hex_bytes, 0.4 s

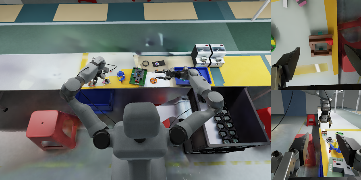R 174 1014 687, -100 1 -2, -2 0 100, 48. L -387 1183 734, -38 93 3, -10 0 -100, 70. Camera 1257, 0 88 47, 100 0 0

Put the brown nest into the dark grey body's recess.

80080080080080080087980881490D7EF8057E44E9
